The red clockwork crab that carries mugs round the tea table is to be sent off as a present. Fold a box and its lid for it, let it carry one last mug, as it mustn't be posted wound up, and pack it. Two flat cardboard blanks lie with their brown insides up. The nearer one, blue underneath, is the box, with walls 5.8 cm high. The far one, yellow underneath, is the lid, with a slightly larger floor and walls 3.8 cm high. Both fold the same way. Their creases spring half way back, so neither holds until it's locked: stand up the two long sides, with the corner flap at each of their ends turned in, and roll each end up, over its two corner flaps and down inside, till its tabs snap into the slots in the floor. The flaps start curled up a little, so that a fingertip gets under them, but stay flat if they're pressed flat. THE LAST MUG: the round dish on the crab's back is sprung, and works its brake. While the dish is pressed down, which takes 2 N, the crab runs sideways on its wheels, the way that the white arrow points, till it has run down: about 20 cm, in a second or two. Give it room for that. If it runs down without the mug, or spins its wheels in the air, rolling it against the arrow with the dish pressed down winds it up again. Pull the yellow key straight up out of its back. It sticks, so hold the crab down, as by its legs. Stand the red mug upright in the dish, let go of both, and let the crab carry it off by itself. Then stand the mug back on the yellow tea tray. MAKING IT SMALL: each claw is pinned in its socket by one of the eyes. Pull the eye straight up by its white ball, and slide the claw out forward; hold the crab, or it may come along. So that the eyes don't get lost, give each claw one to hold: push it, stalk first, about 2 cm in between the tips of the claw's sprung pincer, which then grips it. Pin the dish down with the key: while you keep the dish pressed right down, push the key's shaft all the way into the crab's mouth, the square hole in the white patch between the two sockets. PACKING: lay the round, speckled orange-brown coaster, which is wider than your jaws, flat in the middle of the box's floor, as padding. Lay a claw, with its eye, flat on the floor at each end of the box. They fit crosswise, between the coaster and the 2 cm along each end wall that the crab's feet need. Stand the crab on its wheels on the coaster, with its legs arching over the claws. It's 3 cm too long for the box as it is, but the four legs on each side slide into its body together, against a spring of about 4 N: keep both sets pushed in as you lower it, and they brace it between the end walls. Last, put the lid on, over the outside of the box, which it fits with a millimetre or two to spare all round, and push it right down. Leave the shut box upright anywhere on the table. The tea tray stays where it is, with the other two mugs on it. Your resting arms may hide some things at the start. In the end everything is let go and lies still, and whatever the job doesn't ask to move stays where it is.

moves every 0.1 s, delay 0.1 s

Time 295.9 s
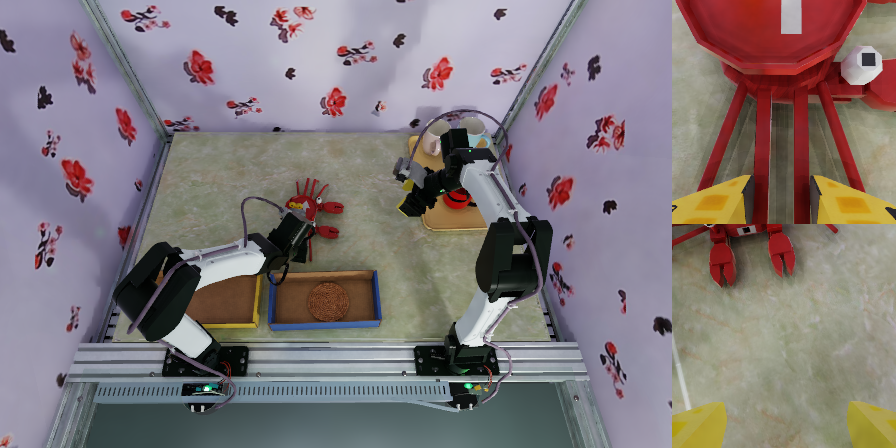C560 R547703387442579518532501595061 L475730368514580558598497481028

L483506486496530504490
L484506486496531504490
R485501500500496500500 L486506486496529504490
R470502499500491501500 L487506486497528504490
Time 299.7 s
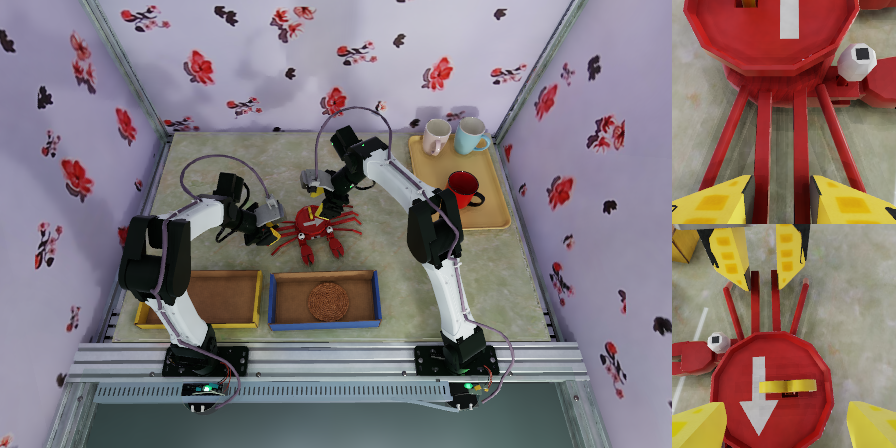C560 R489714388435575485478500597061 L463730377563576517526500403028

R496508495 L492508491496502505490
R497508496 L492508491496502505490
R497507496 L492508491496502505490
R497507496 L492508491496502505490
R497507496 L492508491496502505490
R497507496 L492508491496502505490
R497507496 L492508491496502505490
R497506496 L492508491496502505490
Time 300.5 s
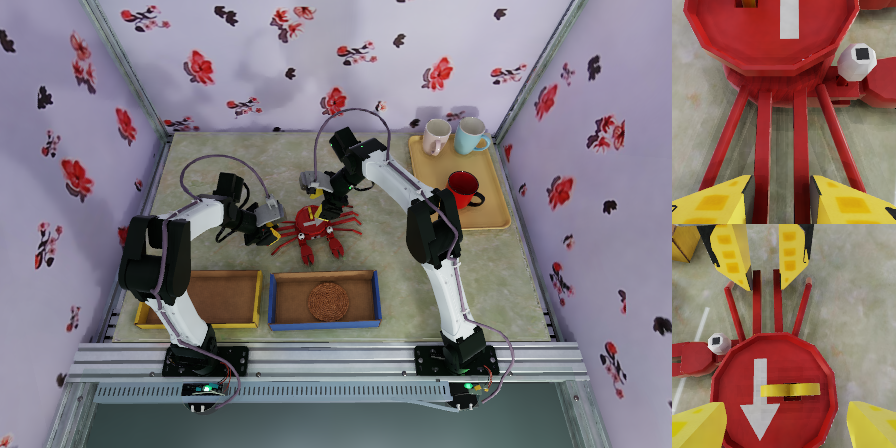C560 R489715387436575484477501597061 L463730377563576517525500403028

R497505497 L492508491496502505490
R498503498 L492508491496502505490
R499503499 L492508491496502505490
R499503499 L492508491496502505490
R499503499 L492508491496502505490
R499503499 L492508491496502505490
R499503499 L492508491496502505490
R499503499 L492508491496502505490
R499502499 L492508491496502505490
R499502499 L492508491496502505490
R499502499 L492508491496502505490
R499502499 L492508491496502505490
R499502499 L492508491496502505490
R499502499 L492508491496502505490
L492508491496502505490
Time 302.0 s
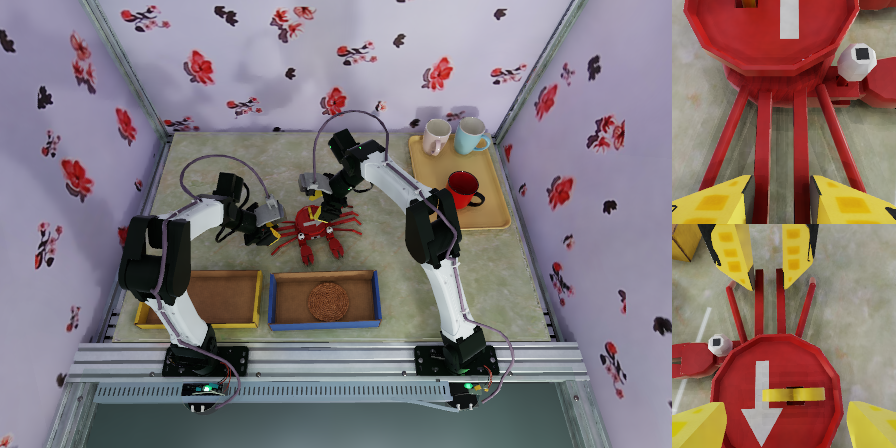C560 R488717386436575483477502597061 L463730377563576517525500403028

L492508491496502505490
L492508491496502505490
L492508491496502505490
L492508491496502505490
L492508491496502505490
R498504500500501500496 L492510491496502505490
R496508500 L492512491496502505490
R494509500 L492513491496502505490
R495505502 L492513491496502505490
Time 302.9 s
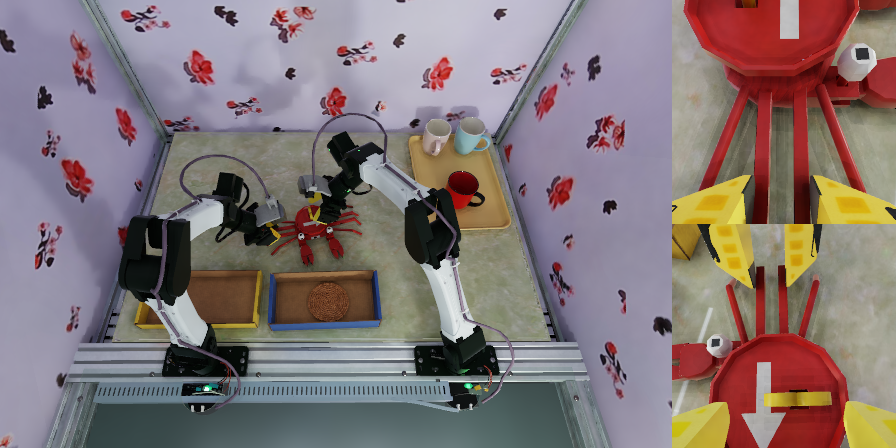C560 R488719386436575483477503597058 L463730377563576517525500403028

R495504503 L492513491496502505490
R496505503 L492513491496502505490
R496507503 L492513491496502505490
R496508502 L492513491496502505490
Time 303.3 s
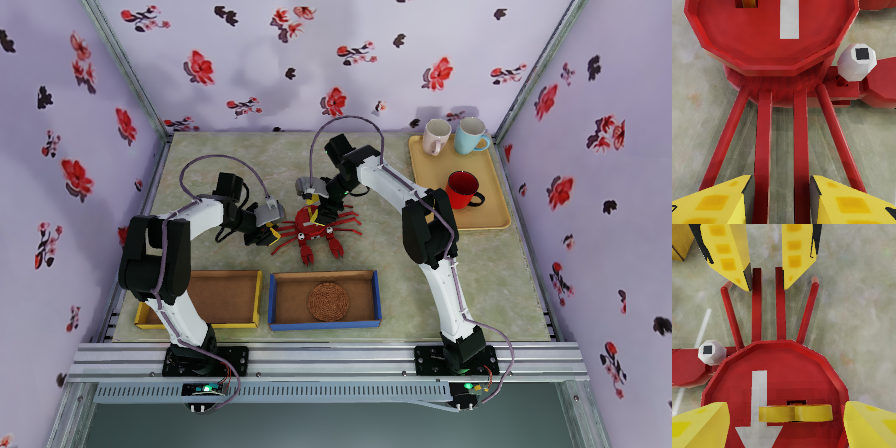C560 R486721386435574483477502597058 L463730377564575517525500403028

R497506502 L492513491496502505490
R498503502501500499492 L492513491496502506490
R499500503501500499492 L492513491496502506490
R500499503501500499484 L492513491496502506490
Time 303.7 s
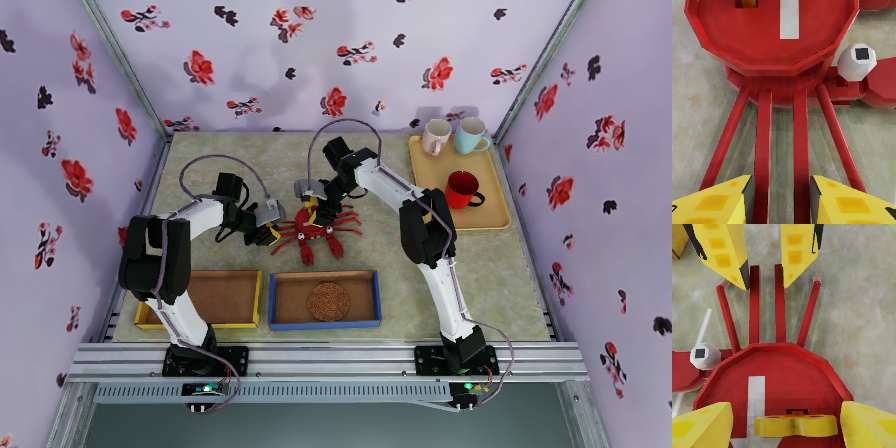C560 R485723386436575482477503597053 L463730377564575517525500403028

R500497503502500500484 L492513491496502506490
R500495503502500500484 L492513491496502506490
R501495501501500500484 L492513491496501506490
R501495500501500499484 L492513491496501506490
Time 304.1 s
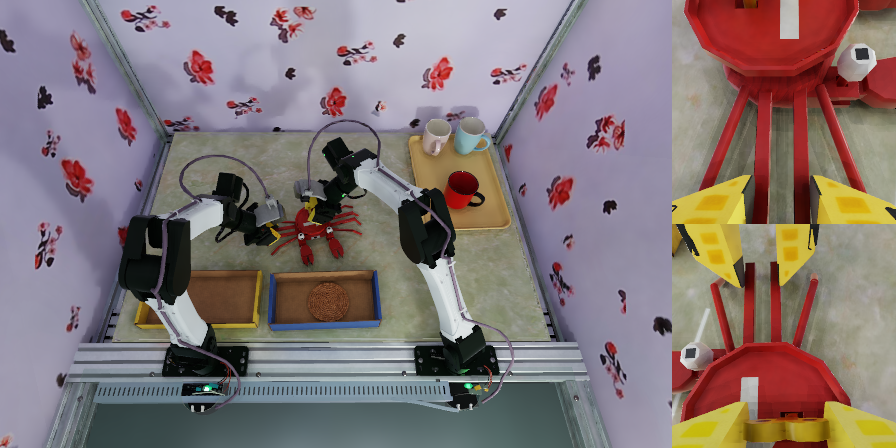C560 R485724386436575483477502597038 L463730377564575517525500403028

R501495500501500499492 L492513491496501506490
R501495500501500499492 L492513491496501506490
R501495500501500499492 L492513491496501506490
R501495500 L492513491496501506490
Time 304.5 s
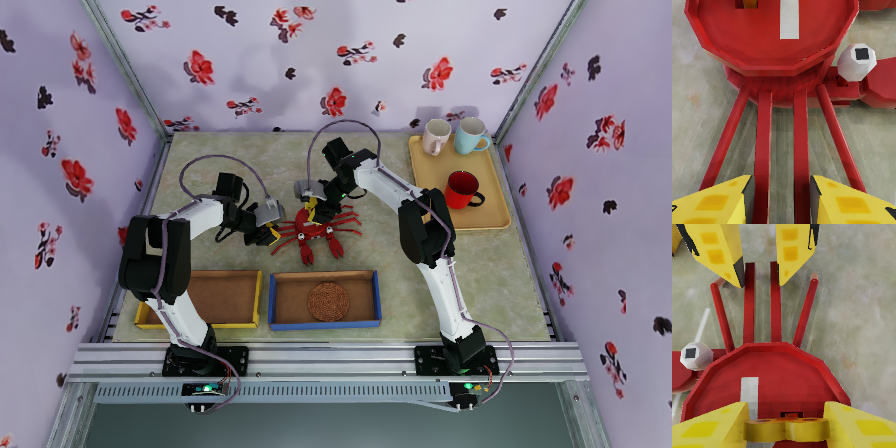C560 R485724386436575483477502597038 L463730377564575517525500403028

R501495501 L492513491496501506490
R501495501 L492513491496501506490
R501495501 L492513491496501506490
R501495501 L492513491496501506490
R501495501 L492513491496501506490
R501495501 L492513491496501506490
R500495501 L492513491496501506490
R501495501 L492513491496501506490
R501495501 L492513491496501506490
R501495501 L492513491496501506490
R501495501 L492513491496501506490
R501481501 L492513491496501506490
R501467501 L492513491496501506490
R500455501 L492513491495501506490
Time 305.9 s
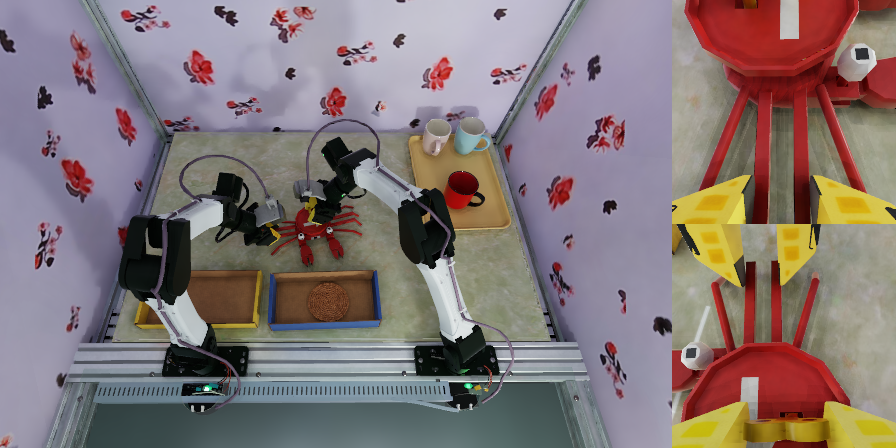C560 R485722386437576483477502597038 L463730377564575516524501403028

R501450502 L492513491495500506490
R502454499 L492513491495501506490
R503459498 L492513491495501506490
R506483494494500498490 L492513491495501506490
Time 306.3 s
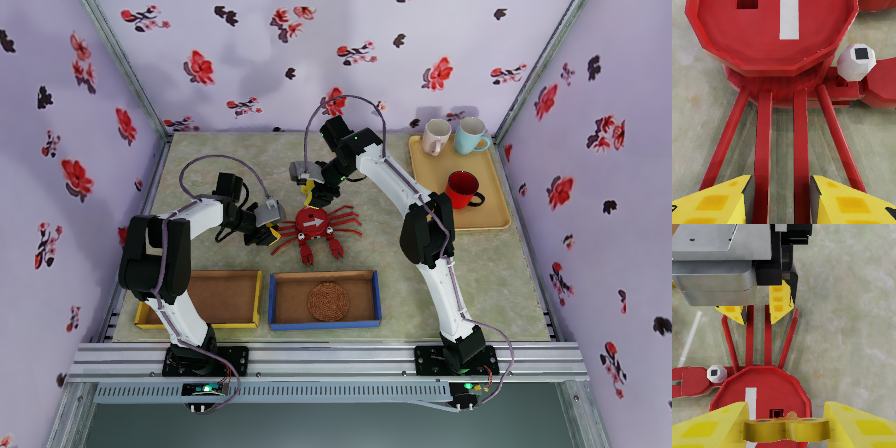C560 R483703388434574488477495597038 L463730377564575516524501403028

R506505493492500497490 L492513491495501506490
R507520492490500496490 L492513491495501506490
R505520496492500497490 L492513491496501506490
R503519498493500498490 L492513491496501506490
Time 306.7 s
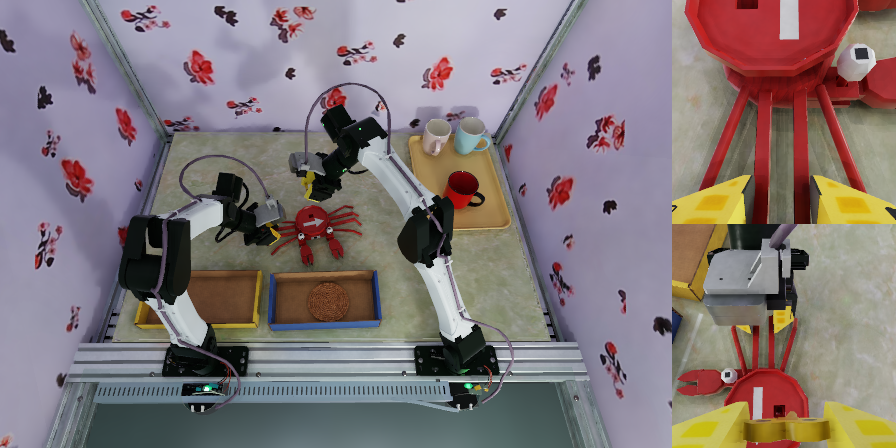C560 R484697387434574488477496597038 L463730377564575516524501403028

R502518499494500498490 L492513491495501506490
R502517500495500499490 L492513491495501506490
R502515501495500499490 L492513491495501506490
R501514501496500499490 L492513491495501506490
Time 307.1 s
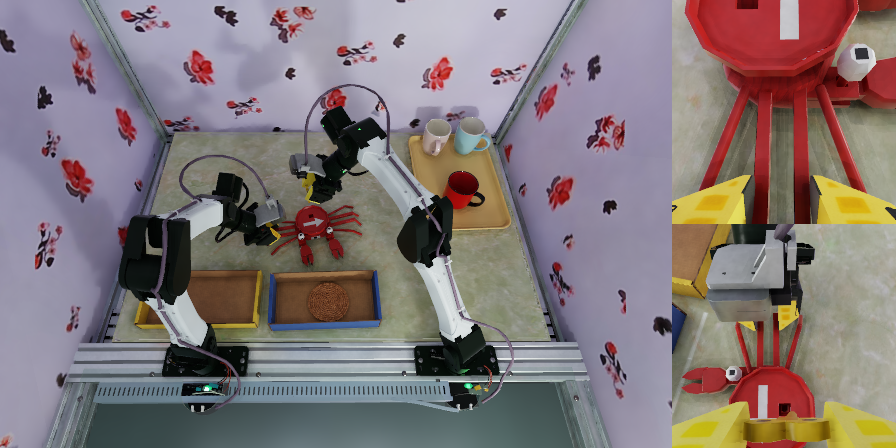C560 R484698387435575486477498597038 L463730377564575516524501403028

R501514501496500499490 L492513491495501506490
R501512502497500500490 L492513491495501506490
R501511502497500500490 L492513491495501506490
R501511502497500500490 L492513491495501506490
R501511502497500500490 L492513491495501506490
R501511502497500500490 L492513491496501506490
R501511502497500500490 L492513491496501506490
R501511501497500500490 L492513491495501506490
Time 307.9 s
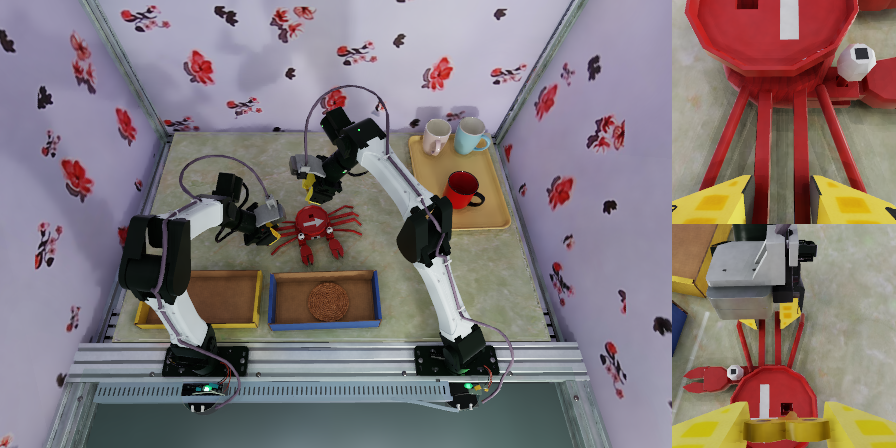C560 R484699386436575486477499597038 L463730377564575516524501403028

R500509500 L492513491495501506490
R499506500 L492513491495501506490
R499503500 L492513491496501506490
R499503501 L492513491495501506490
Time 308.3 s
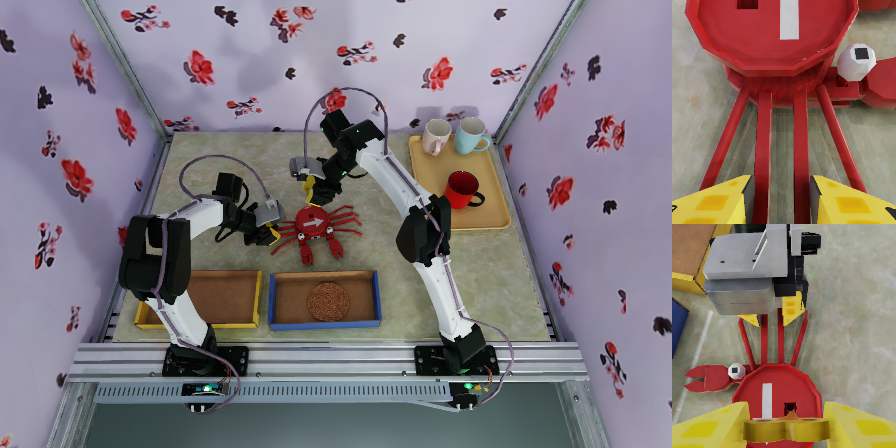C560 R485701386437576484477501597038 L463730377564575516524501403028

R499502501 L492513491495501506490
R499502501 L492513491496501506490
R499502501 L492513491496501506490
R499501501 L492513491496501506490
L492513491495501506490
L492513491495501506490
L492513491495501506490
L492513491496501506490
L492513491496501506490
L492513491495501506490
L492513491495501506490
L492513491495501506490
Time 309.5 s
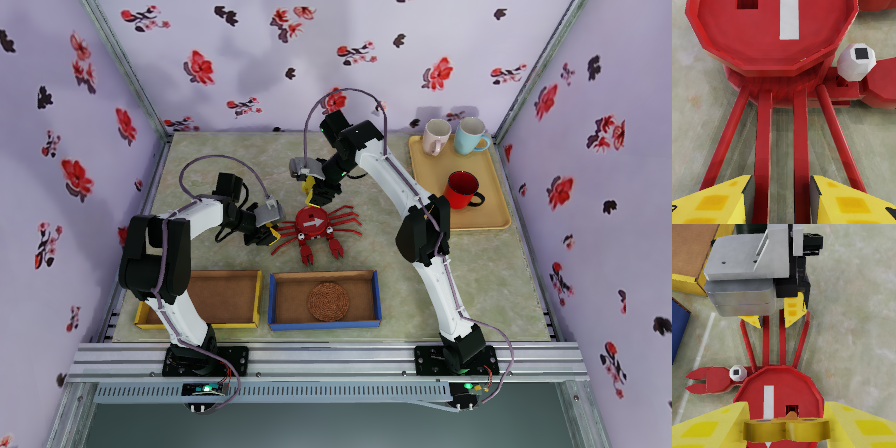C560 R484701386436575483477502597038 L463730377564575516524501403028

L492513491496501506490
R512502500501507501490 L492513491496501506490
R524503500502515503490 L492513491495501506490
R534495501506522505490 L495507495497500504490
R530467513516525510490 L499501498499500501490
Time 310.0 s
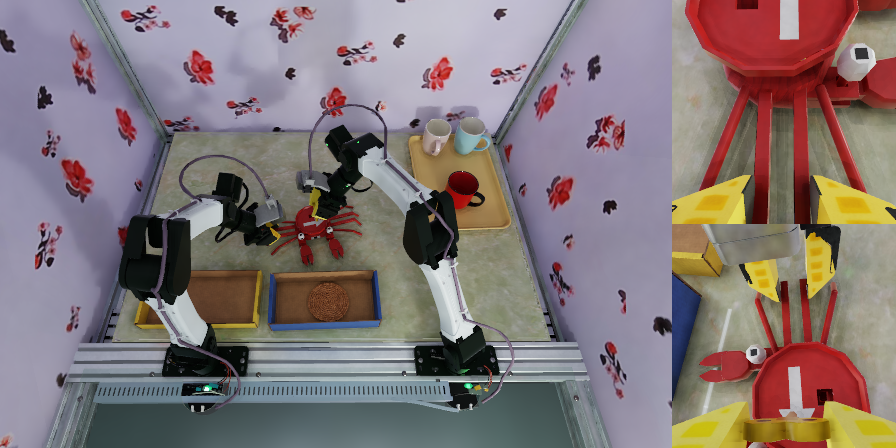C560 R491713381439576478483515597038 L463730377564575516524500403028

R526455522522527512490 L499501498
R529465521519528509490 L498502497
R530476520516529507490 L496502494498497502490
R531479520515529507490 L493502490498493502490
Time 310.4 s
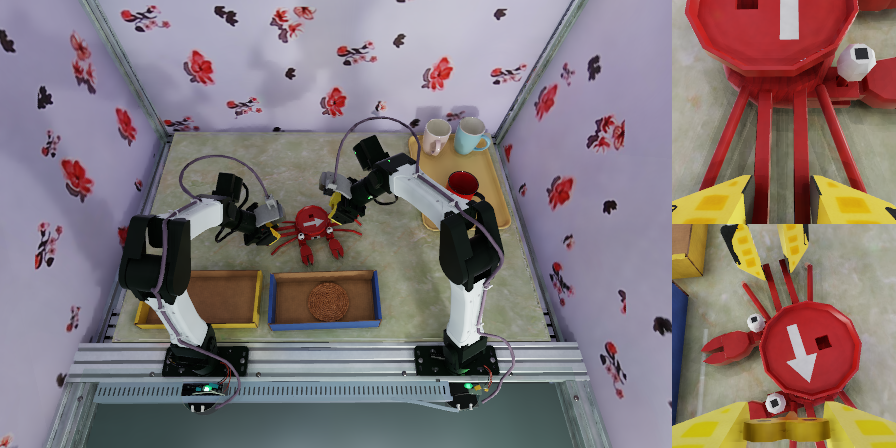C560 R502709379432573499505506600038 L463730377564575516524501403028

R532476520515529507490 L491502487498490502490
R533472520516530507490 L491502483498489502490
R534470520517530507490 L490502481497488502490
R535471519517530507490 L490503479496488502490
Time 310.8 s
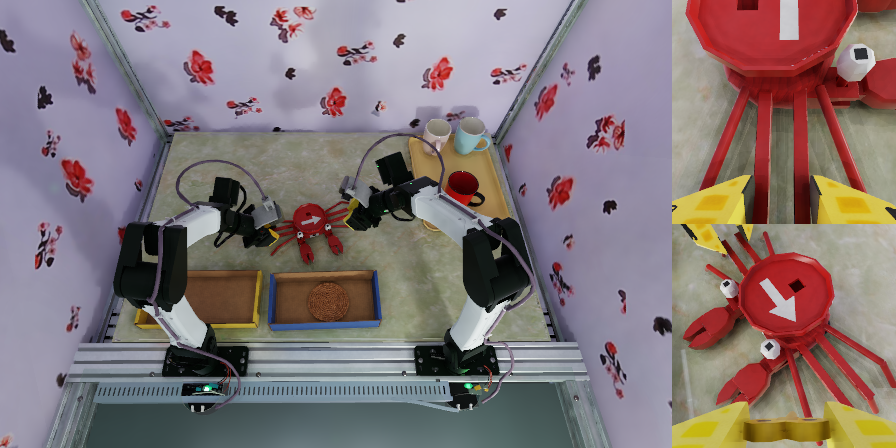C560 R513711379432571518530504595038 L461729376563574524532503405028

R536472519516530506490 L490503478495488502490
R537473520516531506490 L490503477494488501490
R538473519516531506490 L493503480494491501490
R540473518516531506490 L495503483494494501490
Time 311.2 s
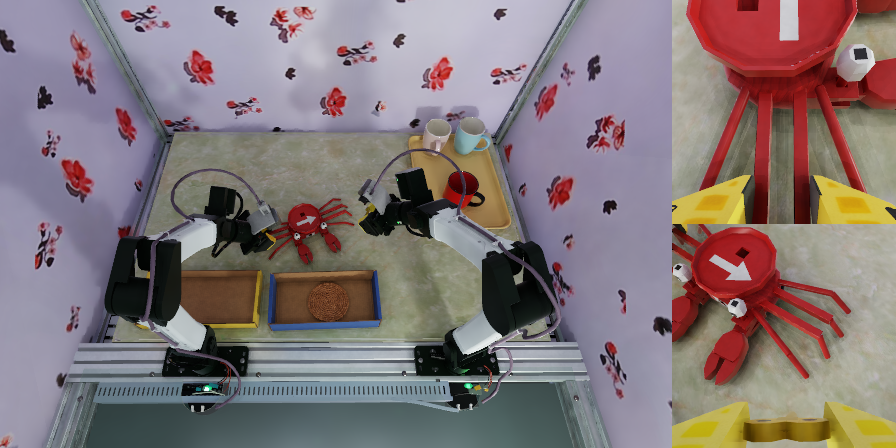C560 R523712378438568538552500585038 L459729373559574532543505410028

R541472518516531506490 L498503486494497501490
R542472518517532506490 L499503487495499501490
R542472517517532506490 L499503487495499501490
R543472516516532506490 L499503487495499501490
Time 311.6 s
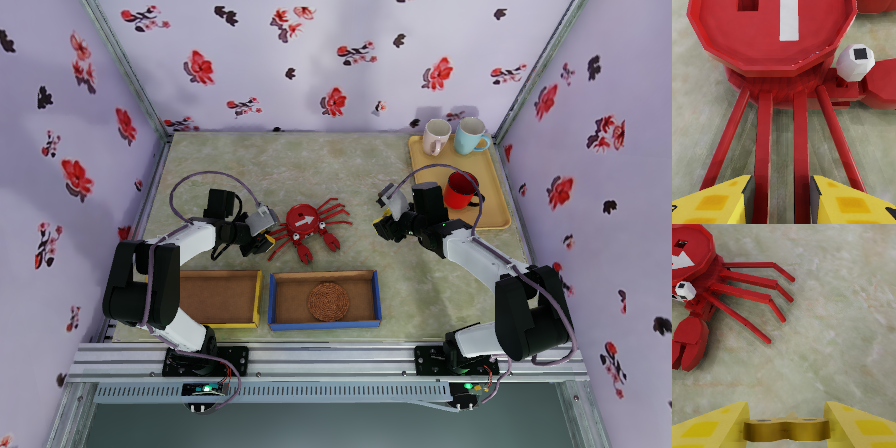C560 R535713378448565555572498570038 L458729373558574533545504411028

R545471516516532506490 L498503486495499501490
R546470516517533506490 L498503486495499501490
R547471514517533506490 L498503486494499501490
R547472513517533506490 L498503486494499501490
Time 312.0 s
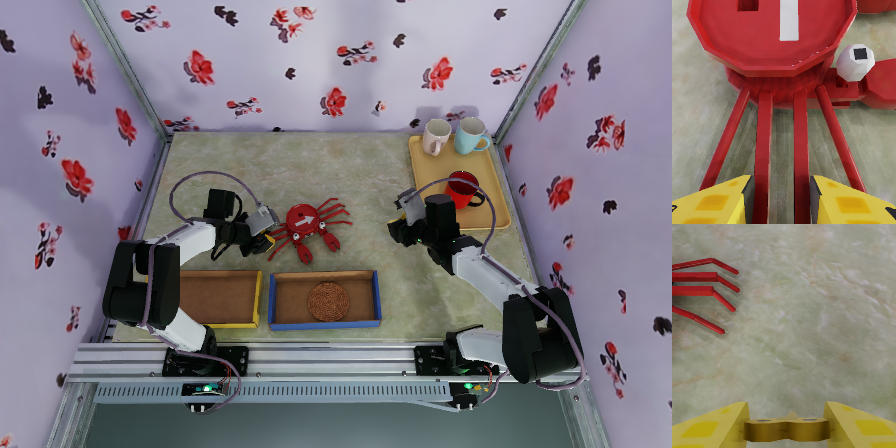C560 R546714377462562569587498550038 L458729373558574533545504411028

R548472513517533506490 L499503486495499501490
R549471512517533506490 L499503487495499501490
R546479512517531505490 L498503487495499501490
R543487511517529505490 L498503486495499501490
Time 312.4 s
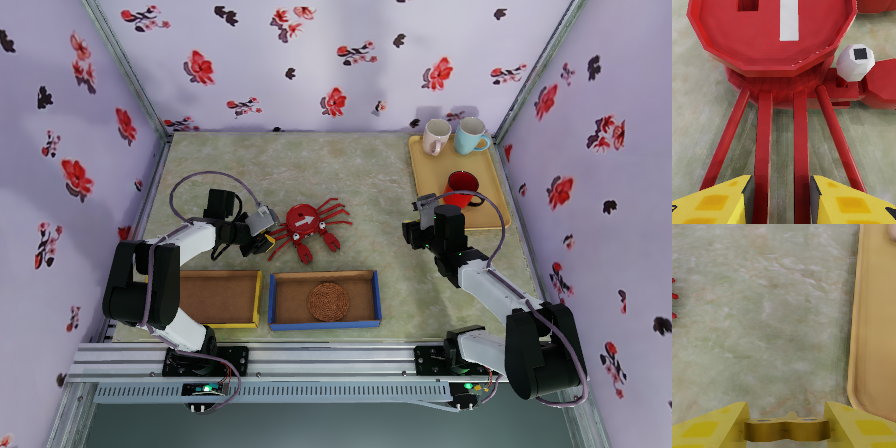C560 R558715377479558578596499526038 L458729373558574533545504411028

R532486511516523504490 L498503486495499501490
R523489512515517503490 L498503486495499501490
R515489514515512502490 L498503486494499501490
R513494513514510501490 L499503486494499501490
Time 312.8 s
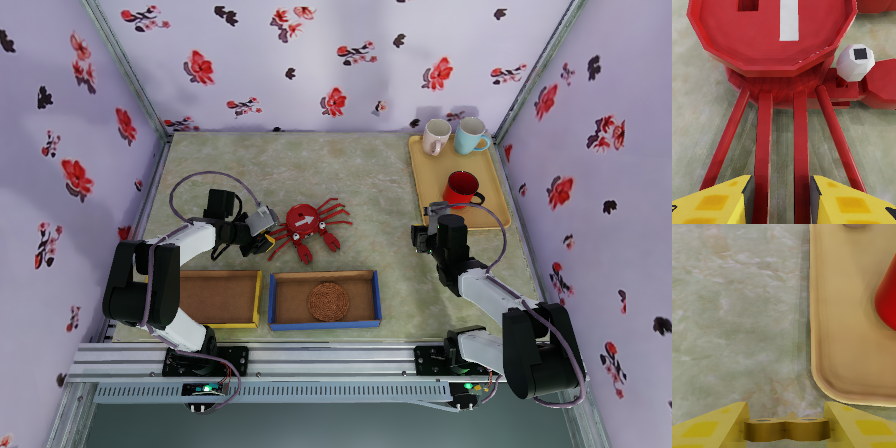C560 R564720377490556582599501512038 L458729373558574533545504411028

R511488512513509501490 L499503486495499501490
R511483514514509501490 L498503487495499501490
R510480515515508501490 L498503487495499501490
R510484513514508501490 L498503486495499501490
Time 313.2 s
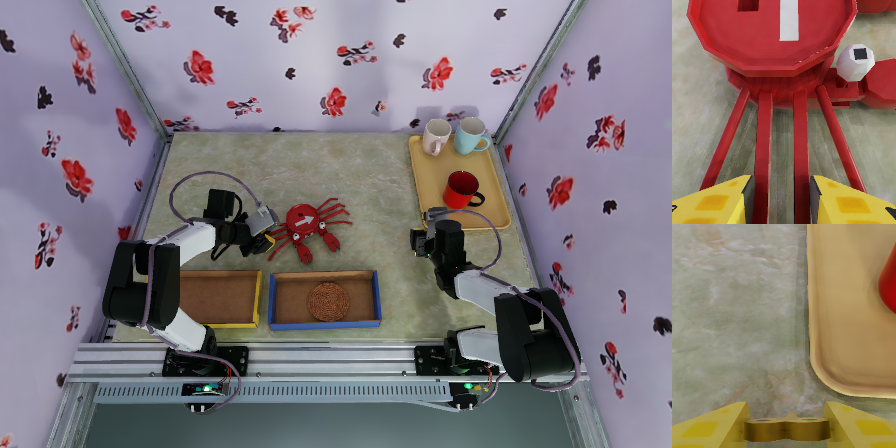C560 R565725377491555583599501510038 L458729373558574533546504411028

R510486511512508500490 L498503486495499501490
R510483511513508500490 L498503486494499501490
R510486510511508500490 L498503486494499501490
R510489509510508500490 L499503486495499501490
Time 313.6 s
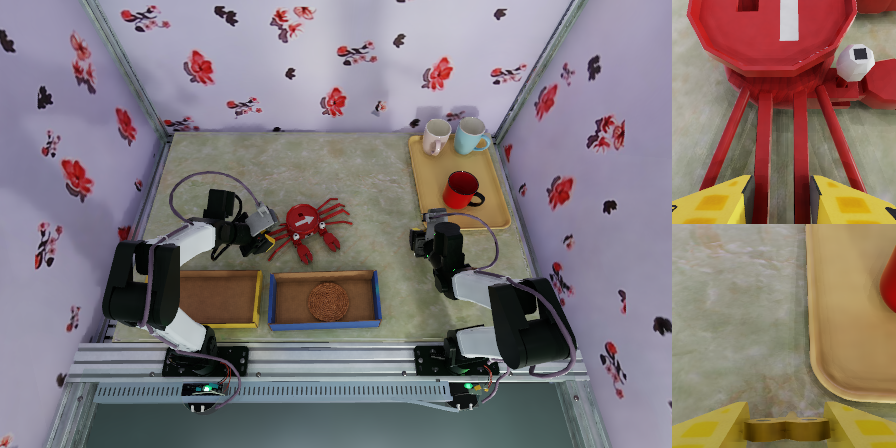C560 R565727378491553584599501510038 L458729373558574533546504411028

R510489507509508500490 L499503487495499501490
R510489505508508500490 L498503487495499501490
R510489504507507500490 L498503487495499501490
R510489504506507500490 L499503486494499501490
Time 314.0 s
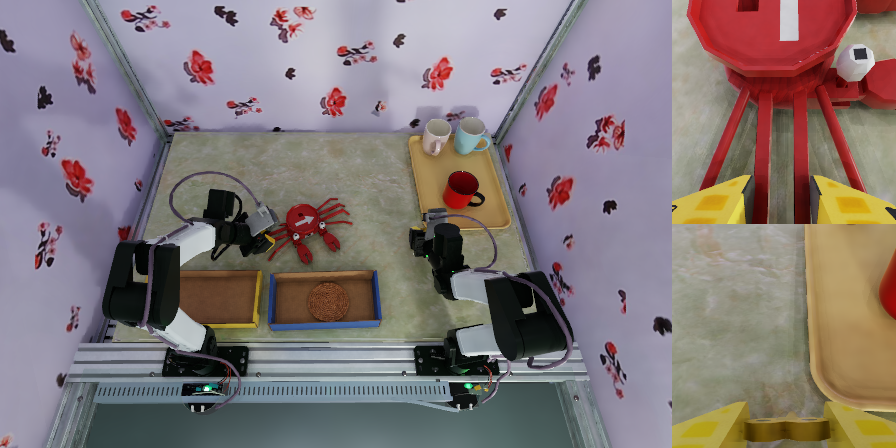C560 R565727379491550586600501510038 L458729373558574533546504411028

R510489504506507500490 L498503486494499501490
R510489503506507499490 L498503486494499501490
R510489504506507500490 L499503487495499501490
R510489503506507499490 L499503487495499501490
R510489504506507499490 L499503487495499501490
R510489503506507500490 L499503486495499501490
R510489504506507500490 L498503486494499501490
R510489504506507499490 L499502488495500501490
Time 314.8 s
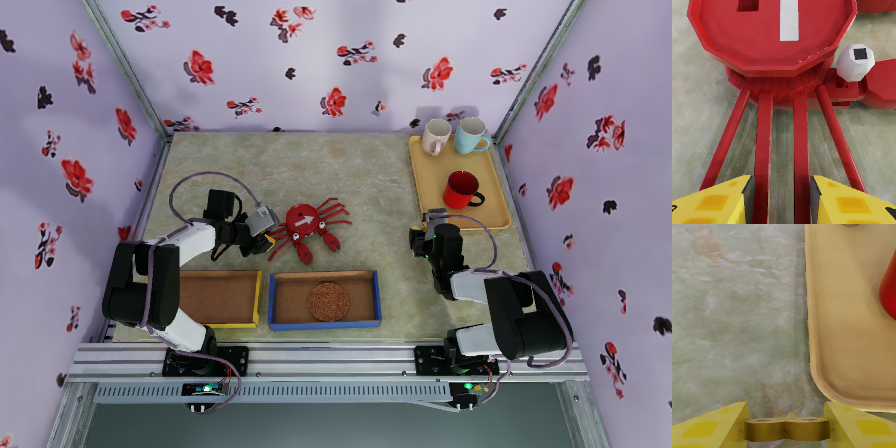C560 R565727379491550586600501510038 L458729373558574534546504411028

R510489504506507499490 L499503488495500501490
R510489503506507499490 L499502488495500501490
R510489503506507499490 L499502488495500501490
R510489503505507499490 L499502488495500501490
R510489503505507499490 L499502488495500501490
R510489504505507499490 L499503488495500501490
R510489503505507499490 L499502488495500501490
R510489503505507499490 L500503489495500501490
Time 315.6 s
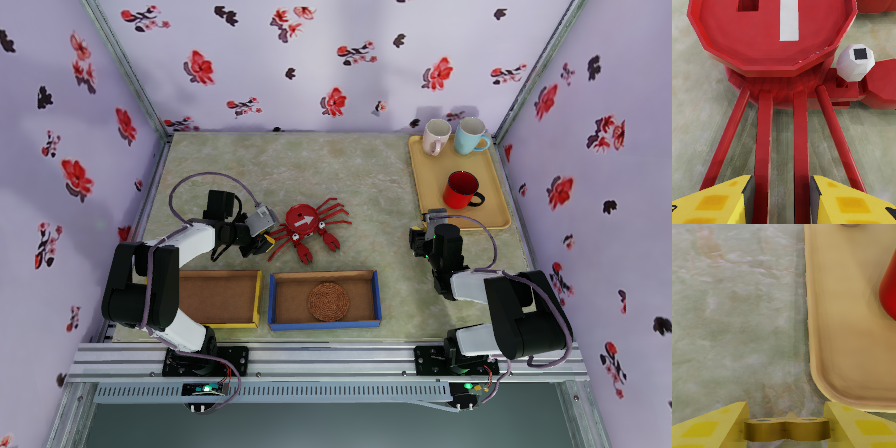C560 R565727379491550586600501510038 L458729372558574534547504412028

R510489504505507499490 L500503489495500501490
R510489504505507499490 L500503489495500500490
R510489503505507499490 L500503489495501500490
R510489503505507499490 L500503490495501500490
R510489504505507499490 L500503490495501500490
R510489504505507499490 L500503490495501500490
R510489503505507499490 L501503490495501500490
R510489504505507499490 L501503490495501500490
R510489504505507499490 L500503490495501500490
R510495502505507499509 L500502494497500500509
R510502501505507499500 L500502498499500500500
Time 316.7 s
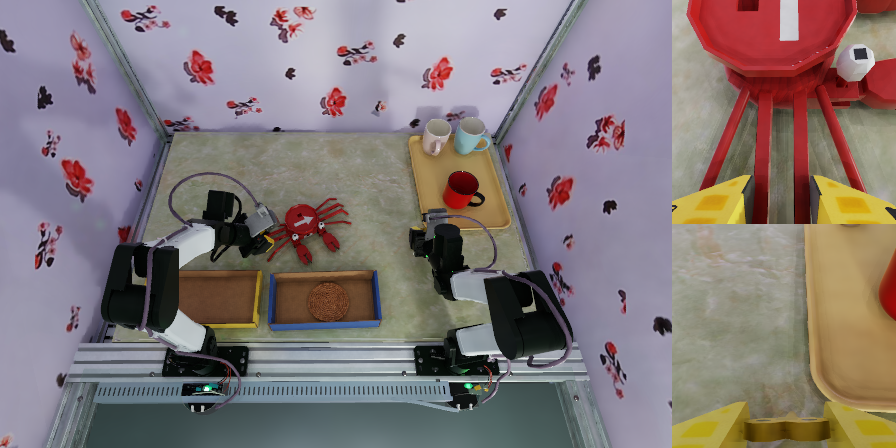C560 R565727379491550586600501510038 L458729372557574534547504412028

R511505495505507499500 L500502498499500500518
R511507488504507499500 L500501498499500500518
R511512483502507499500 L502498501500501499511
R511517481500507499500 L504492507503501498500
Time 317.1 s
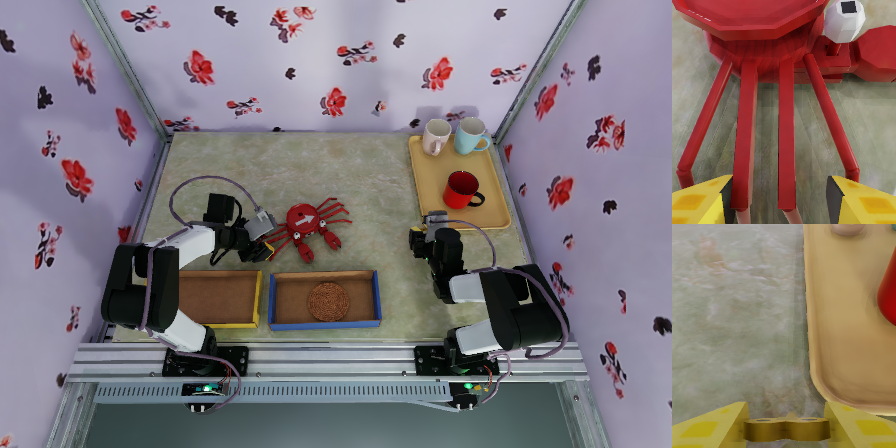C560 R565727379491544589600502510038 L457732369555577531548501412046

R512522481498508498500 L499479506504501497500
R511526480496507498500 L494467503504501497500
R511530480494507497500 L486457500505502497500
R511533480492507497500 L484450501508503496500
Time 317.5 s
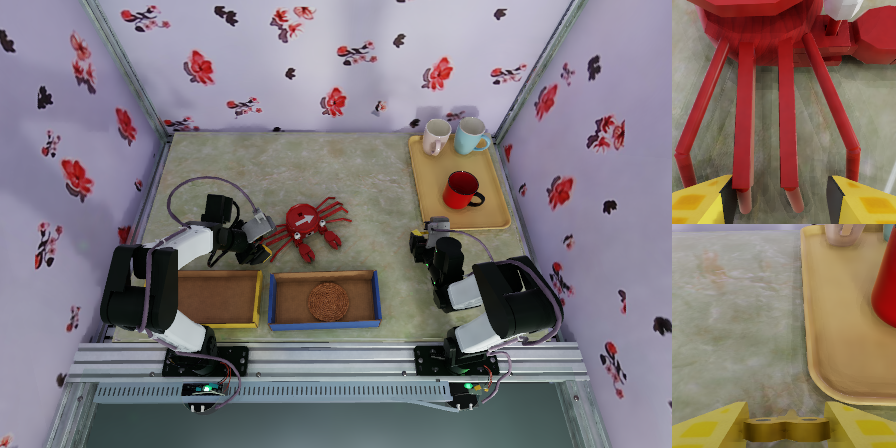C560 R565728377491537592600503509038 L454732367553579529549498413046

R511535481490507497500 L487450505509504495500
R511535481488506497500 L492457503509505494500
R511534481487506497500 L496462503508506494500
R511534481485506496500 L497464504508506493500
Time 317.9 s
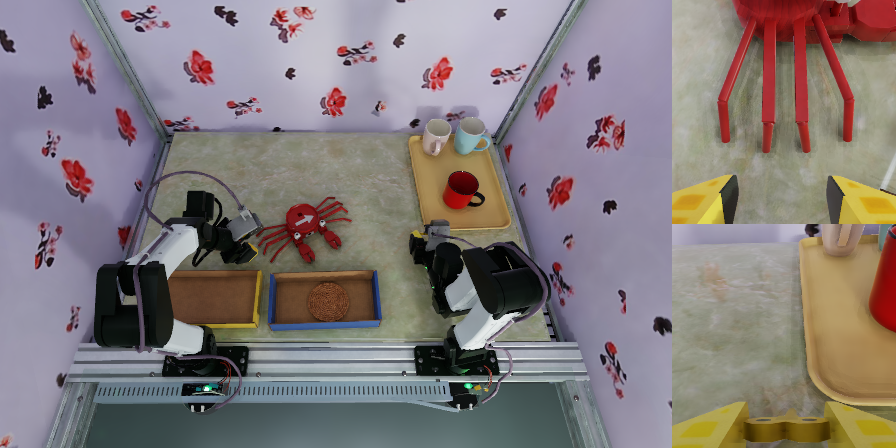C560 R565728377491532594600503508038 L446726364551581530551499414046

R511534481485506496500 L499464507509505493500
R511534481485506496500 L500464509510505493500
R511534481485506496500 L502465510511505493500
R511534482485506496500 L502464511512505494500
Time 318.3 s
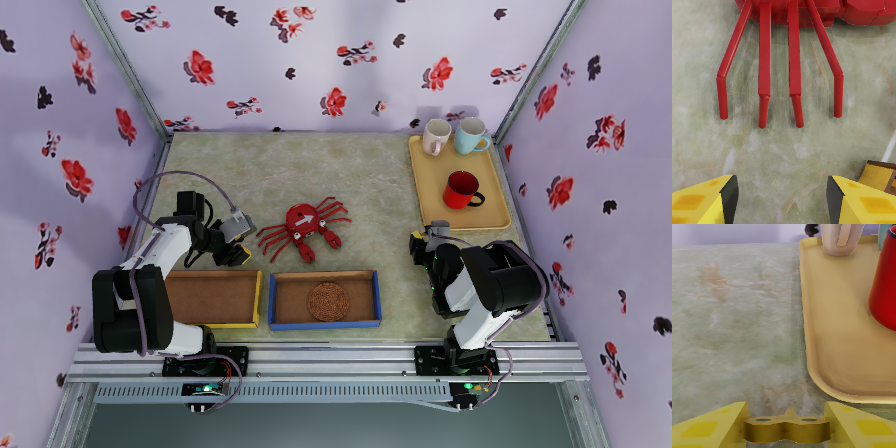C560 R565728377491532594600503508038 L443724362552581527550497413046

R510533482485506496500 L502465512512504494500
R510533482485506496500 L502465512512504494500
R511533482485506496500 L504466514511504493500
R511533482485506496500 L506468515511504493500
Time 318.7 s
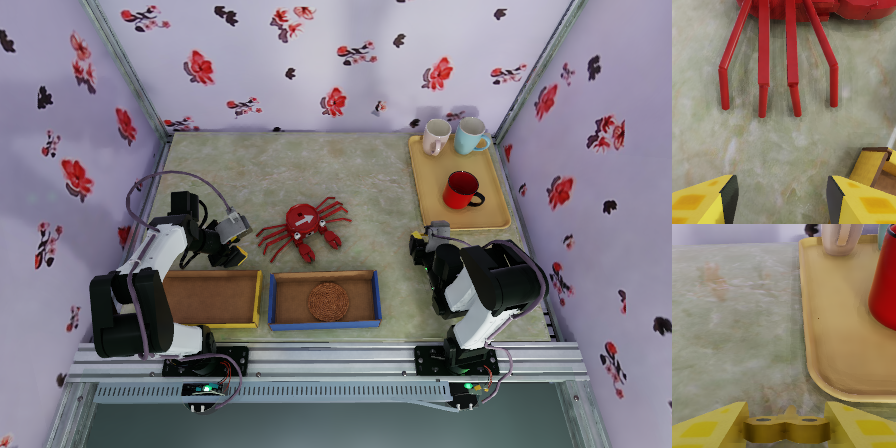C560 R565728377491532594600503508038 L441722360552581527549497413046

R510533482485506496500 L507469516511504494500
R510533482485506496500 L507471515511503494500
R511533482485506496500 L507471516511503494500
R511533482485506496500 L507471516511503494500
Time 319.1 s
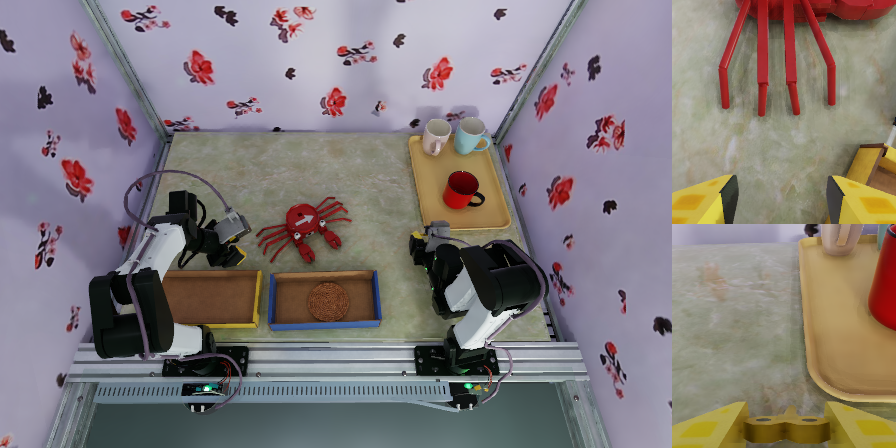C560 R565728377491532594600503508038 L441722360552581527549497413046

R510533482485506496500 L507471516511503494500
R511533482485506496500 L507471516511503494500
R511533482485506496500 L507471517511503494500
R511533482485506496500 L507471517511503494500
R511533482485506496500 L507474515510502494500
R510533482485506496500 L506479511509502495500
R511533482485506496500 L506480510508502495500
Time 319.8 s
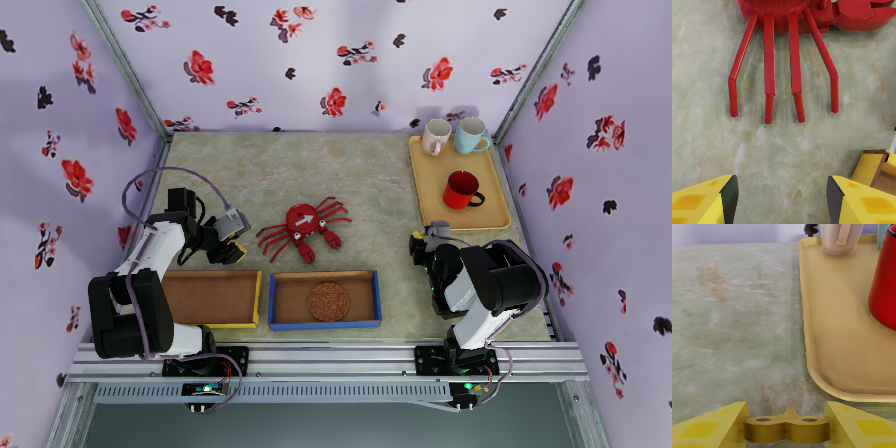C560 R565728377491532594600503508038 L441720362553580528548499412046

R511533482485506496500 L506480510508502495500
R511533482485506496500 L506481510508502495500
R511533482485506496500 L506481510508502495500
R511533482485506496500 L505481511508502495500
R511533482485506496500 L505481510508502495500
R511533482485506496500 L505481510508502495500
R511533482485506496500 L506481510508502495500
R511533482485506496500 L506481510508502495500
R511533482485506496500 L506481510508502495500
R511533482485506496500 L506482510507502495500
R511533482485506496500 L506482510507502495500
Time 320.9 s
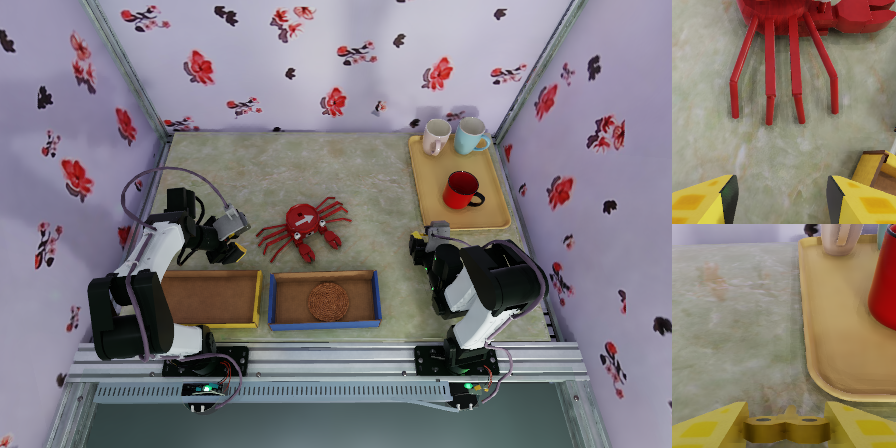C560 R565728377492532594600503508038 L441719362554579529548499412046

R511533482485506496500 L505483510507501496500
R511533482485506496500 L504484510507501497500
R511533483485506496500 L503485509506501497500
R511533482485506496500 L503486509506501497500
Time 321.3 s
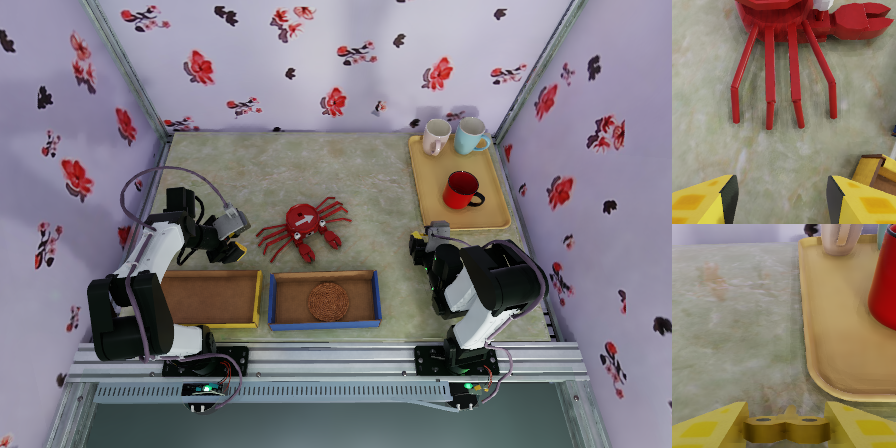C560 R565728377492532594600503508038 L442718362555578530548500412046

R510533482485506496500 L504486509506501497500
R511533482485506496500 L504486509506501497500
R511533483485506496500 L504486509506501497500
R511533482485506496500 L503487509506501497500
R511533482485506496500 L504487509506501497500
R511533482485506496500 L504487509505501497500
R511533483485506496500 L504487508505501497500
R511533483485506496500 L504487508505501497500
R511533482485506496500 L503487509505501497500
R500500500500500500500 L500500500500500500500
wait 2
R500502499
R500502499
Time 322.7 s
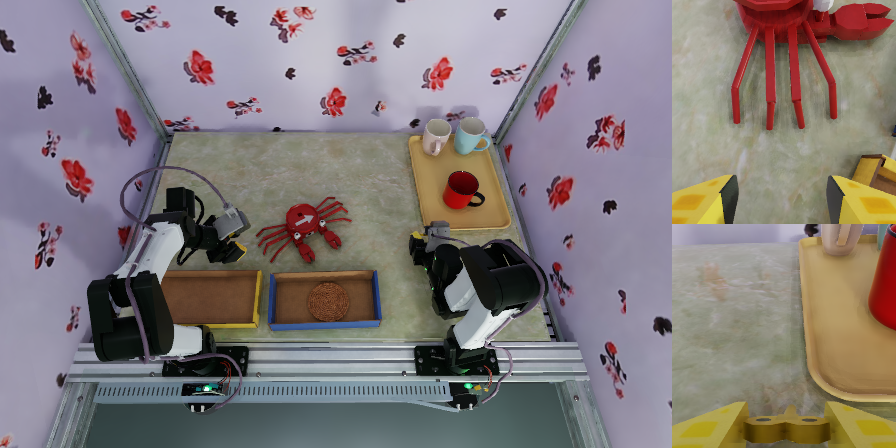C560 R565728377491532594600503508038 L442718362555578530548500412046

R500505496497501499509
R500509493496502497500
R502512491494502497500
R503515489493503496500
R504518487491503496500
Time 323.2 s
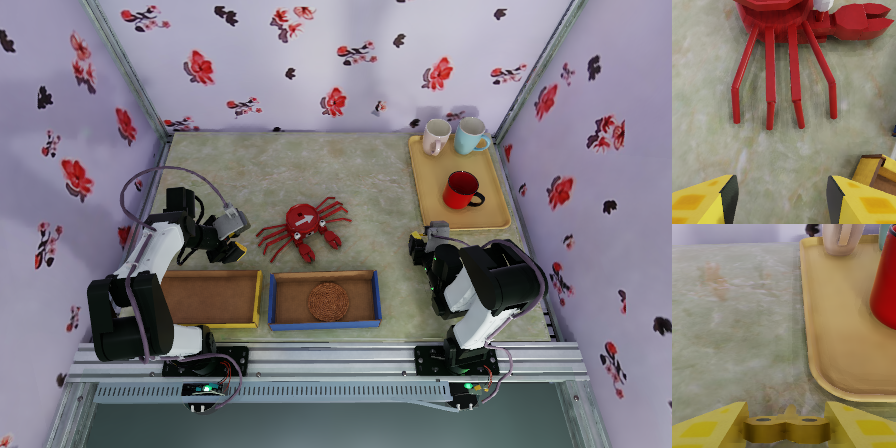C560 R565728377491532594600503508038 L442718362555578530548500412046

R504521485490503496500
R504520485490503496500
R504522485489503496500
R505524485489503496500
